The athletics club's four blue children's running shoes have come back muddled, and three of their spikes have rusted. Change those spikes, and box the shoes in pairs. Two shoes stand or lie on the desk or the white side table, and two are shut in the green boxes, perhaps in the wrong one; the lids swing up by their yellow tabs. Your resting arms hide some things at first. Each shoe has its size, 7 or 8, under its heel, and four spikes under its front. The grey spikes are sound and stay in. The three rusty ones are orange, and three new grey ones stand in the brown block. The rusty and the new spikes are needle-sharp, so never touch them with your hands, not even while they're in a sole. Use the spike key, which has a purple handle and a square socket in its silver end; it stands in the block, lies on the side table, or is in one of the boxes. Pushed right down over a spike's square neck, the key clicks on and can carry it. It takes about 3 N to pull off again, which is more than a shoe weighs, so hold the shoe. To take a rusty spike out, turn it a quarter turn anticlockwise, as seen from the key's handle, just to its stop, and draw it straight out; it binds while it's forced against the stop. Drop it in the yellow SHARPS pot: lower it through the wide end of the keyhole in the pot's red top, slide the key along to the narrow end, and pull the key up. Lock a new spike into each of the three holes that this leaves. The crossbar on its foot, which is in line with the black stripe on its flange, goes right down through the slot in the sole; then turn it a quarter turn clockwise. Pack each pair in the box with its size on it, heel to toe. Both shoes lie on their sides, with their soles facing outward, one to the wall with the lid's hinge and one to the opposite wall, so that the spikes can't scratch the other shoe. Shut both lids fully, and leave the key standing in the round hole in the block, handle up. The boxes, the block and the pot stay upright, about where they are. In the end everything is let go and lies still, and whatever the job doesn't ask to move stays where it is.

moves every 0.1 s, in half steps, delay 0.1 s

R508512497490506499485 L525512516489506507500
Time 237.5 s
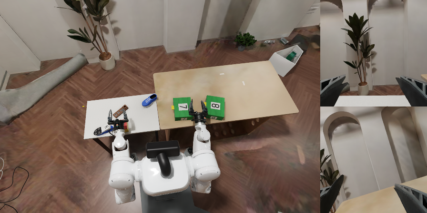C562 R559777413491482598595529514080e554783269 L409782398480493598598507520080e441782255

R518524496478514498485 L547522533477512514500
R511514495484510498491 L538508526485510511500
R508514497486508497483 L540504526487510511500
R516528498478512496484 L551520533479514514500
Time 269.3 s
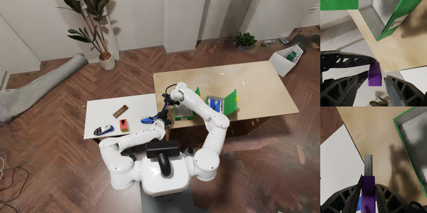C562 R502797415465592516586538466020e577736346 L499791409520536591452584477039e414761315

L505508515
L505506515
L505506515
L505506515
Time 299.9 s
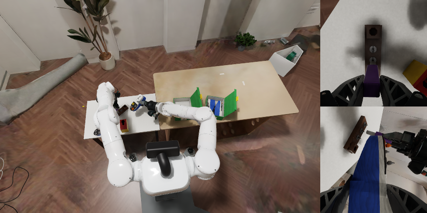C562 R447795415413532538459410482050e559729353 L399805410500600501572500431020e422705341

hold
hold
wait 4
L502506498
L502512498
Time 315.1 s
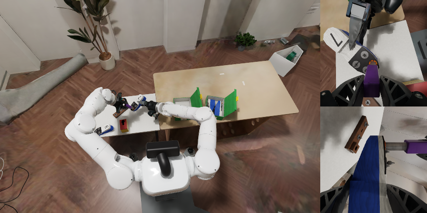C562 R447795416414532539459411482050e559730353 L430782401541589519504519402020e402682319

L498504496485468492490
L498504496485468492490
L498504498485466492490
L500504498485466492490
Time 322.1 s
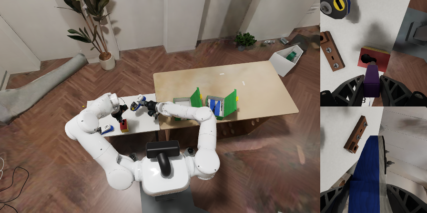C562 R447795415413532538459410482050e559729353 L415790379501600501544501410020e409673318

L452508538500476500490
L456518540500480498490
L457526548500480498490
L455528552500478500490
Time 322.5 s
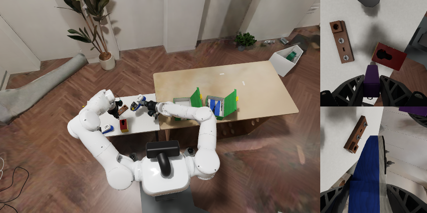C562 R447795415413532538459410482050e559729353 L405792388502600502558500418020e409679322

L459532552500480500490
L463532549500484500490
L470532541500486500490
L479524532500490500490
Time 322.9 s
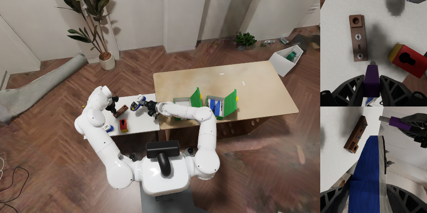C562 R447795415413532538459410482050e559729353 L398797398501600502567501426020e410688329

L484524525500494500490
L488524519500494500490
L492524515
L495518512
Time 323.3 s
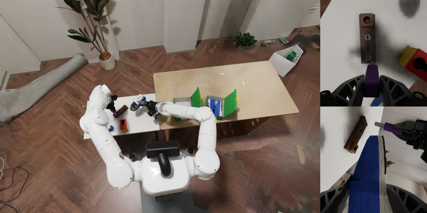C562 R447795415413532538459410482050e559729353 L395801401501600502570501429020e412695333

L495516512500498500490
L497514510
L497514510500496500490
L497514510
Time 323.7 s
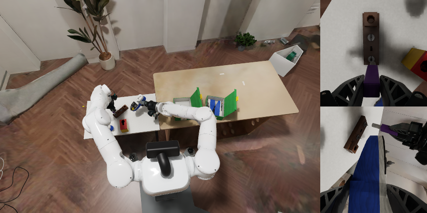C562 R447795415413532538459410482050e559729353 L394804403501600502571501430020e413699335

L497512508
L500508504
hold
hold
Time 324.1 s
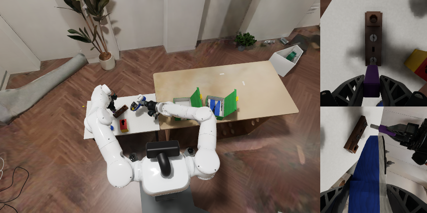C562 R447795415413532538459410482050e559729353 L393805404500600501571501430020e413701336

hold
L504506502
L504510502502498498490
L504512500
L500514498
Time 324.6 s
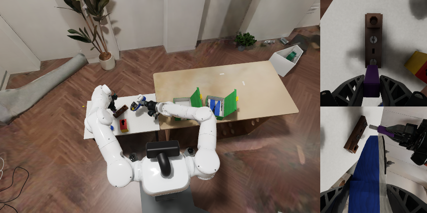C562 R447795415413532538459410482050e559729353 L394806405501600503572501430020e413702336

L500514498
L498514500
L498508502
hold
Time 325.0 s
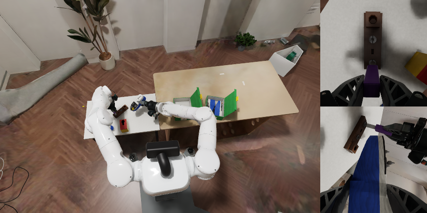C562 R447795415413532538459410482050e559729353 L394809404501600502572501431020e413703336

hold
hold
L500506502
L500510500
L500514500
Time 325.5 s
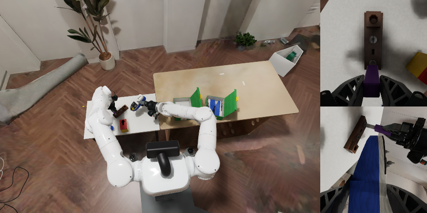C562 R447795415413532538459410482050e559729353 L394809405501600503572501431020e413704336

L500514500
L500512498
L500506498
L500494500
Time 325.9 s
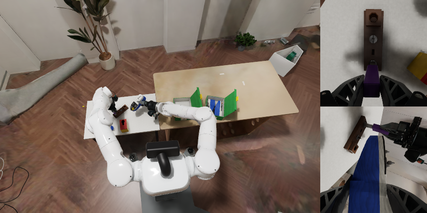C562 R447795415413532538459410482050e559729353 L394811405501600503572501431020e413705336

L500486498
L500472498
L498464498
L496452500
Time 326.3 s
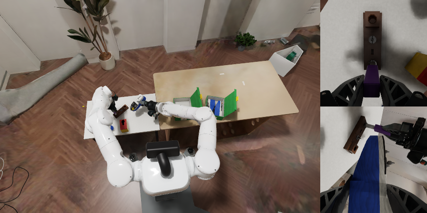C562 R447795415413532538459410482050e559729353 L395807405502600503572501430020e413702336

L496446498
L494464499
L496486500
L496498496
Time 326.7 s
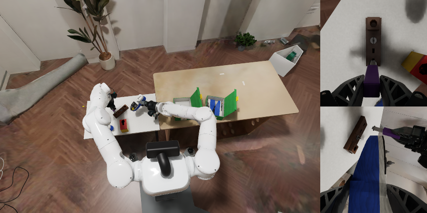C562 R447795415413532538459410482050e559729353 L394800405502600503572501430020e413698335

L496500496
L496500496
L496500498
L496498498
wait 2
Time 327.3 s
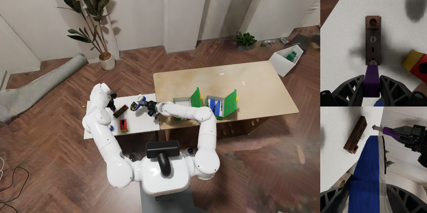C562 R447795415413532538459410482050e559729353 L394800405501600503572501431020e412697334

hold
hold
L539472494505502486490
L576442487511502473490
L595418489517502466490
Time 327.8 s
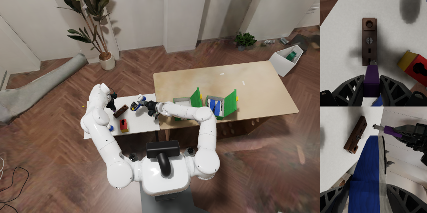C562 R447795415413532538459410482050e559729353 L401796402510599505572496430020e410692330

L595416489519502468490
L596416487517502468490
L596416487517502466490
L567448494512502475490
